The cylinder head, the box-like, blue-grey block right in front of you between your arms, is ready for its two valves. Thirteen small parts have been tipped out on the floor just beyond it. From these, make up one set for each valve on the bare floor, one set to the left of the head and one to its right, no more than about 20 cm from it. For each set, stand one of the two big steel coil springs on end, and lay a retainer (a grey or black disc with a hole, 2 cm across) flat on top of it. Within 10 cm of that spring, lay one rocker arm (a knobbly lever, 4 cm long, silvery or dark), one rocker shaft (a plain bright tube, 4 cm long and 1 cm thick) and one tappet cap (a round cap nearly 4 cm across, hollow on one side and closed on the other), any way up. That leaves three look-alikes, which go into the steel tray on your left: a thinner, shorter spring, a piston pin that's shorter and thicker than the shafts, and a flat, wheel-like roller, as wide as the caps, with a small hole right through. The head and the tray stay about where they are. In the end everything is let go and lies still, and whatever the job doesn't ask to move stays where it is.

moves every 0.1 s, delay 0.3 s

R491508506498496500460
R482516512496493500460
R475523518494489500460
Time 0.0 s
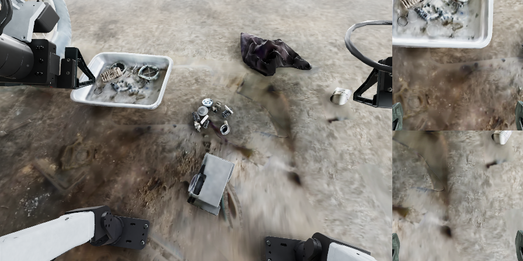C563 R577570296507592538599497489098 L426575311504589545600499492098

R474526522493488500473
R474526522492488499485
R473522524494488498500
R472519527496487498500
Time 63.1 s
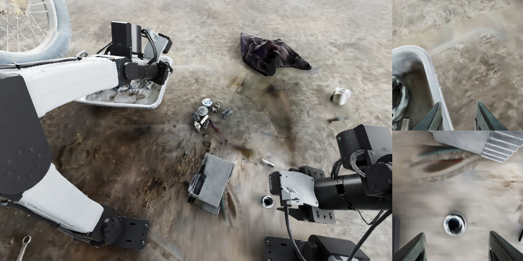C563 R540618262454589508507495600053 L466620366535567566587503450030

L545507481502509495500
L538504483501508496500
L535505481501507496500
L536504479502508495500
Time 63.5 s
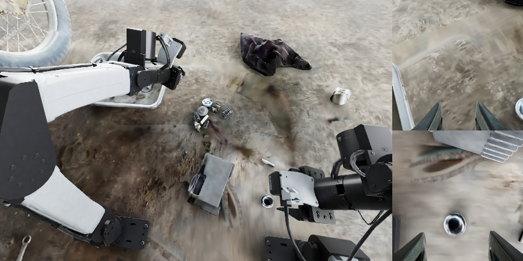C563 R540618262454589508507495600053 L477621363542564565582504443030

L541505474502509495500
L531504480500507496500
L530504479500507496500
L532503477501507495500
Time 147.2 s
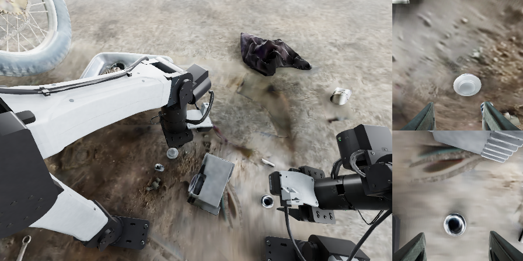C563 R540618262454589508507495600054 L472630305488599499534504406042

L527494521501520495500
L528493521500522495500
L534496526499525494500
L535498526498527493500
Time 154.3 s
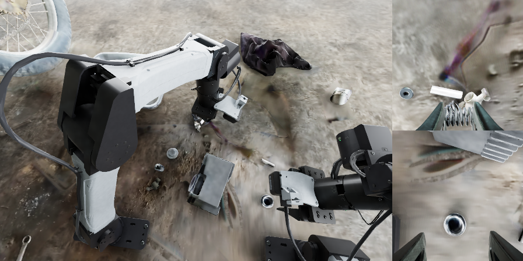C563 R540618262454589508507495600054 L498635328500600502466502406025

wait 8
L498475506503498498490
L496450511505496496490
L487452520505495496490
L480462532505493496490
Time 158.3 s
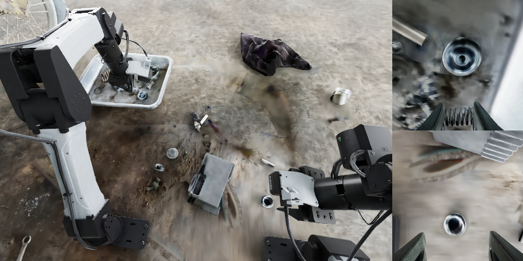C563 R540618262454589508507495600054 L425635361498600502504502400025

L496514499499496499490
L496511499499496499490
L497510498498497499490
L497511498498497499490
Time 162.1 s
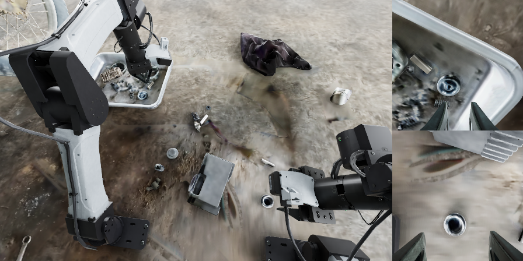C563 R540618262454589508507495600054 L444622357498600502533502406021

L534502489500488499500
L534497486501486498500
L539492483503485498500
L532490485503488498500
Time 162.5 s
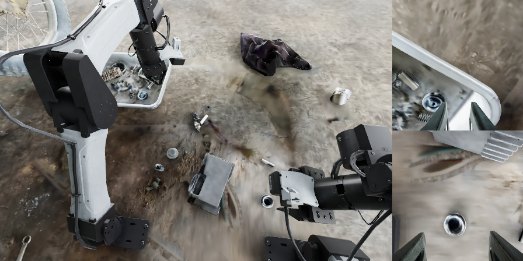C563 R540618262454589508507495600054 L455623355499600502543502410021

L531487483504488497500
L531485481504486497500
L535486476503484497500
L540489473503484497500
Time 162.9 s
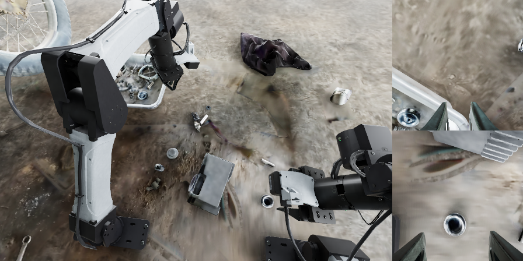C563 R540618262454589508507495600054 L466625350498600500553501415021

L540490472503484497500
L538491472503483497500
L524488481503487497500
L520497483502488498500
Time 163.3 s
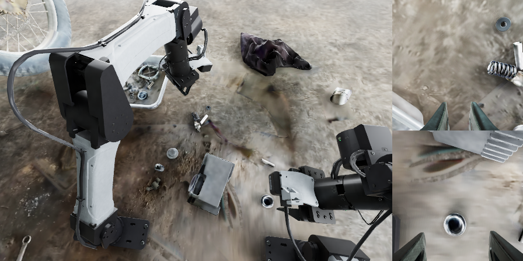C563 R540618262454589508507495600054 L478626344499600501563501422021

L519504484501488499500
L520510482500488500500
L517508483500491500500
L512511486500492500500
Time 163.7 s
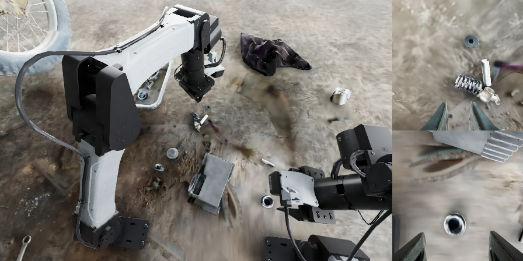C563 R540618262454589508507495600054 L487628337499600501572501430021

L507514490499493501500
L506514491499494501500
L505512491499496501500
L503515491499497501500
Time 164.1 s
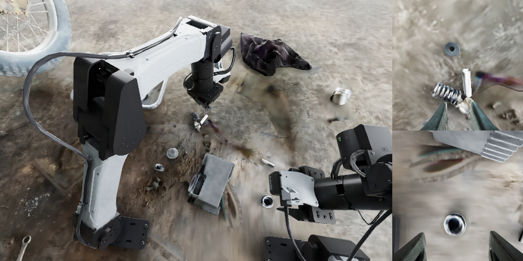C563 R540618262454589508507495600054 L492632333499600500578501437021

L502516492
L501515492
L501512492
L500512493
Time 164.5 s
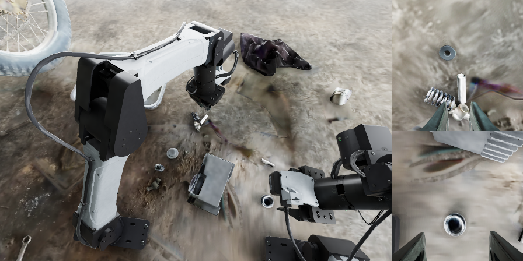C563 R540618262454589508507495600054 L494634333500600501580501441021

L500512493
L500513493
L500512493
L500510493
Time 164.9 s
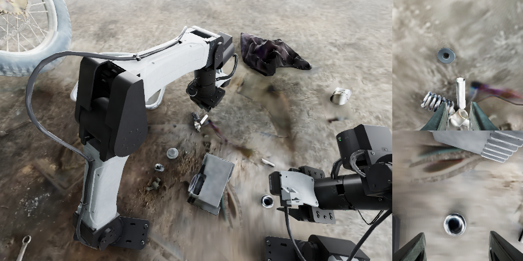C563 R540618262454589508507495600054 L494636332500600501581501441021

L500509493
L500509493
L500509493
L500507494
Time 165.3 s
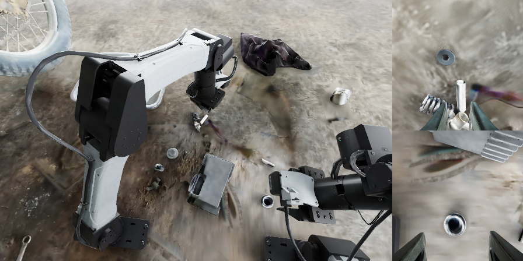C563 R540618262454589508507495600054 L494637332500600501581501441021

L500503497
hold
hold
hold
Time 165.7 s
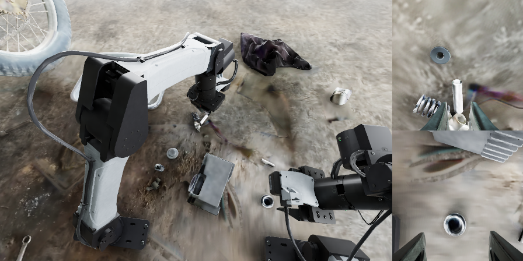C563 R540618262454589508507495600054 L494639331499600500581501441021

L499506500500498500500
L499512500
L498514500499497501500
L498510500
L498510500
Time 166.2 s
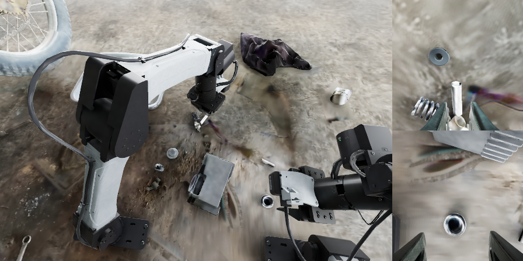C563 R540618262454589508507495600054 L494641331499600500581501442021

L498509501
L498510500
L498509500
L497509500
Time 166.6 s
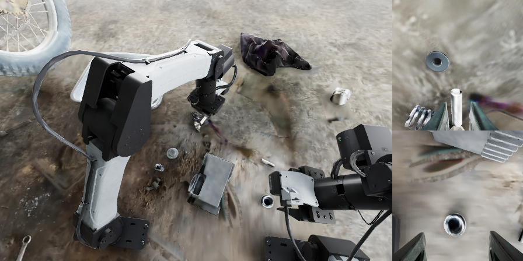C563 R540618262454589508507495600054 L494644331499600500582501443021

L497509500
L497507501
L497505500
L498503501
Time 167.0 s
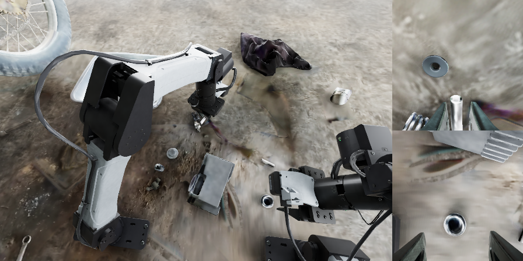C563 R540618262454589508507495600054 L494646330499600500582501443021

L498502501
L498502501
L498502501
L498501501
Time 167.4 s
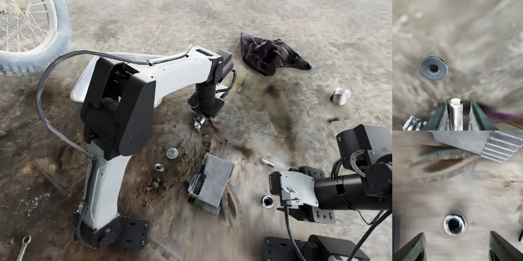C563 R540618262454589508507495600054 L494647330499600500582501443021

L498501501
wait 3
L500500501500500500485
L500500500500500500485
L500500500500500500495
hold
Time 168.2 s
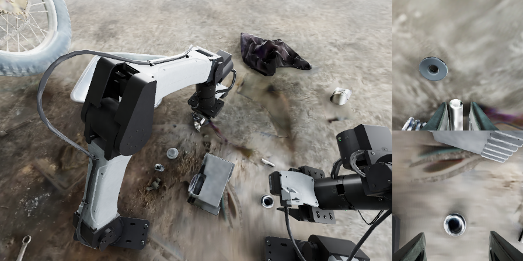C563 R540618262454589508507495600054 L494648330498600499582501443016

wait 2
L503478504503500498491
L506456508506501495491
L507446509507500495492
L508437511508500494492
L508433511510500493492
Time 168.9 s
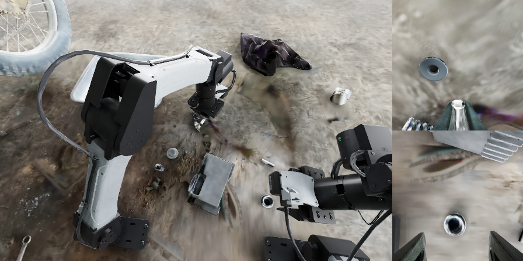C563 R540618262454589508507495600054 L494647330498600499582501443009

L508432511511500492492
L506451508508500494492
L504470506506500496492
L502484503503500498492
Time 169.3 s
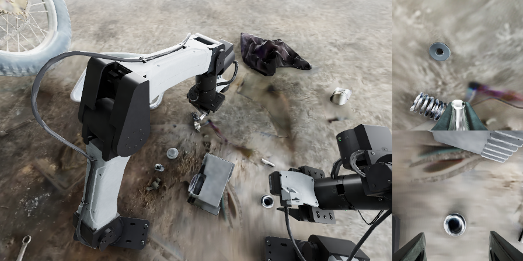C563 R540618262454589508507495600054 L494638330498600499582501443009

L501489501
L501492501501500499492
L499495499
L499495500
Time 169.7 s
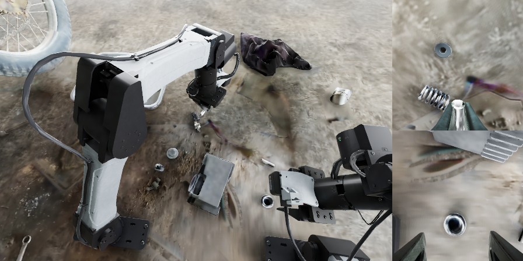C563 R540618262454589508507495600054 L494634331500600501582501443009

L499498499500500500492
L499500498499500501492
L498503497
L498503498
L498502498
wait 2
L489492494502495498492
L479484489504489497492
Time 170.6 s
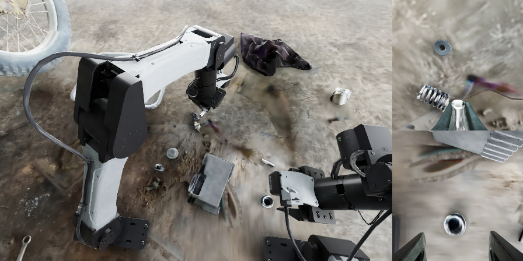C563 R540618262454589508507495600054 L494635330499600500582501443009

L469479481504483497492
L467470484507478494492
L475471490507481495492
L474480487504481496492
L472488484504480496492
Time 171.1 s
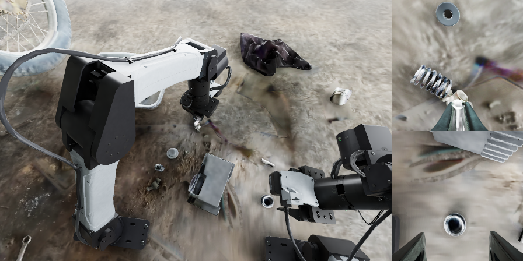C563 R540618262454589508507495600054 L487638323497600498587501451009

L475488485503482497492
L474484485504481497492
L473485485505479496492
L476487486504482497492
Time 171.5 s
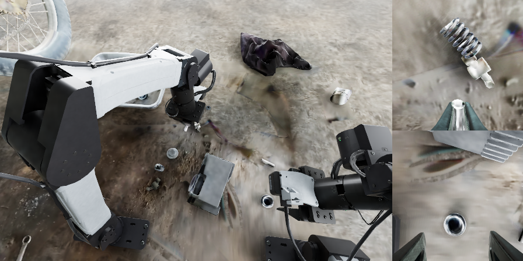C563 R540618262454589508507495600054 L478637316499600499595501468009

L475487486504481496492
L473490484504480496492
L475489486503482497492
L475492487504481497492
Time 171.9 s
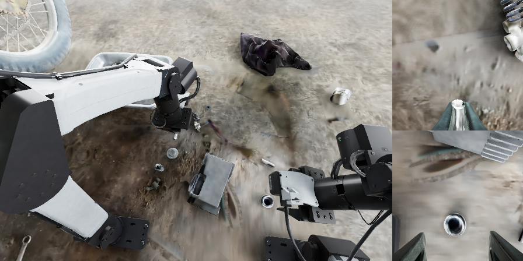C563 R540618262454589508507495600054 L471637309499600499599501485009

L476496486504481497492
L477497486503483497492
L484501492504485497492
L490505497504488497492
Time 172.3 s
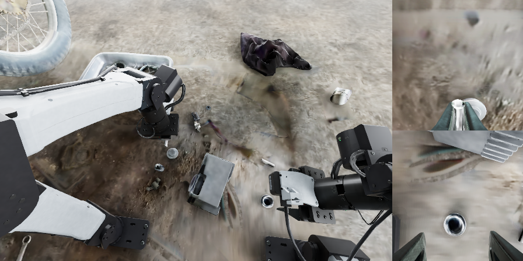C563 R540618262454589508507495600054 L462638302500600500600501503009

L491507496503489498492
L493502498503491498492
L496500500502494499492
L498499502502496499492
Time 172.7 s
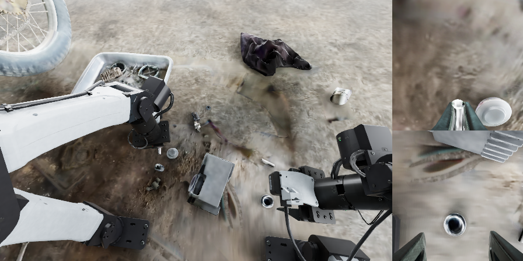C563 R540618262454589508507495600054 L457642298500600500599500517009

L499501502502497499492
L498503501500498499492
L498505500
L498506500499498500492
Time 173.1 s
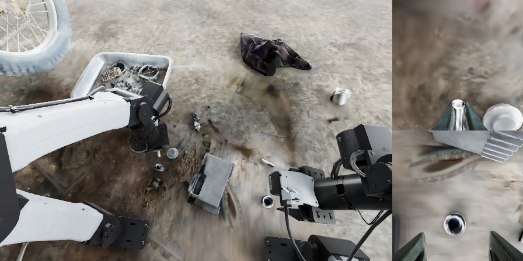C563 R540618262454589508507495600054 L457645297500600500598500521009

L498505499
L498502499
L499500500
hold
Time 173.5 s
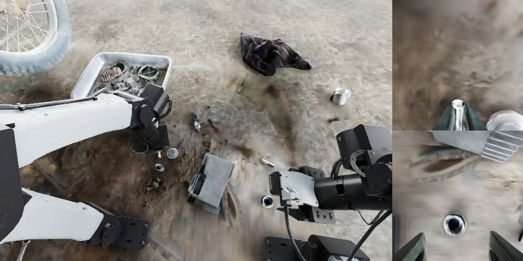C563 R540618262454589508507495600054 L456647296500600499598501522009

L500498502
L499498501
L500498501
L500498501500499499520
L499498501500499500520
L499498501500500500514
L500498501
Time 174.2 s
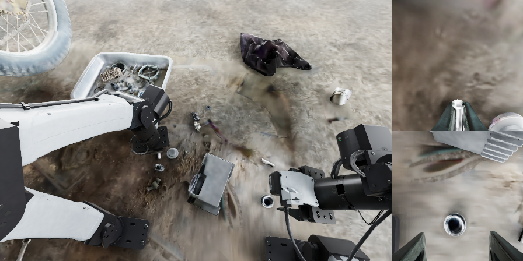C563 R540618262454589508507495600054 L456647296499600499597501522011

L500498501
L500498501
L500498501
L501498502
L501498502
L501498502
L501498502
L501499502
L501498502
L501499502
L501499503
L501499502
L501499502
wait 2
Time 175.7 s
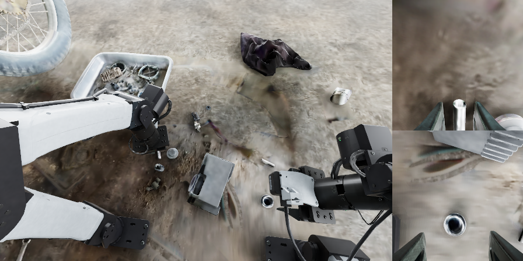C563 R540618262454589508507495600054 L456647296500600499597501523028

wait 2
R498498512501503499487 L502486503502500499500
R496495524503506497487 L503471507505500498500
R494493532503509496494 L506459512508500496500
R493493536501514495500 L505453511508502496500
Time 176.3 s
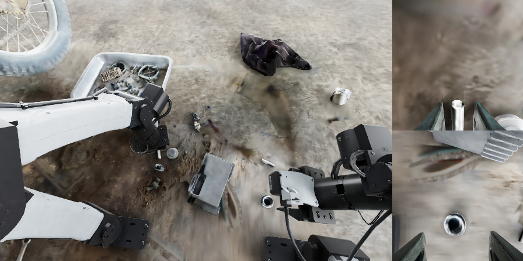C563 R540618262454589508507495600051 L456647297499600499597501523028

R493497538498517494500 L502453505505504498500
R493499536496519494500 L500457501503506499500
R494500539496522493500 L495462502504509499500
R493501542496523493500 L489465503504512500500
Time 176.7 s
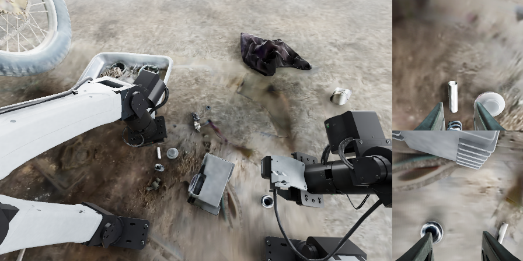C563 R537617271457589514512490599042 L457635299501600503597498522028

R495499539497522494500 L488471502503513500500
R494500539496522493500 L485484499502512500500
R493500541497522493500 L482495495500511501500
R493499540498520494500 L482501491499510501500
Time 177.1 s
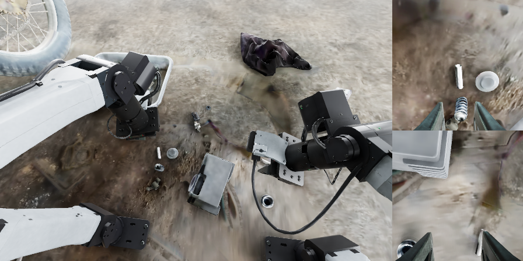C563 R534619283465592517528493596042 L454623299501600503599498515028

R490501538497521494500 L489507493498508501500
R485500540497521493500 L495512494496505502500
R485500537498519494500 L498515493495503502500
R481501534497521493500 L498516494495502502500
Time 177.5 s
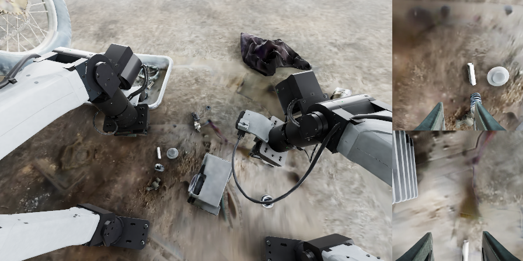C563 R530620294474595517545496589042 L449620299501600504600499506028

R476502532496523492500 L498516494495501502500
R479501525496520494500 L498514494495501501500
R478502522496521494500 L498513494496500501500
R475501523496521494500 L498512494496500501500
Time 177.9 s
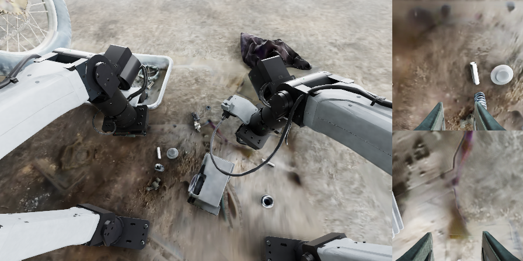C563 R523621305483597515559498581042 L448620299501600503600499503028

R473501523498519494500 L498511494496500501500
R472502522497520495500 L498511494496500501500
R470502522496522494500 L499509495
R472502522498520495500 L499505497
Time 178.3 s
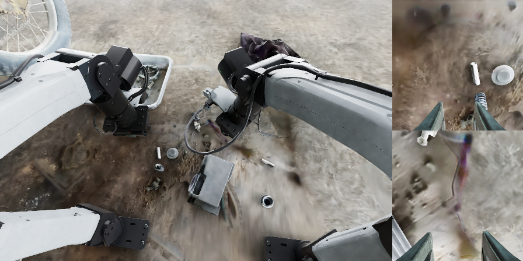C563 R513623311490599511571499570042 L448621299500600502600500502028

R470504522497520496500 L500502499
R469505522496521495500
R473505521498518496500
R476510517499516497500
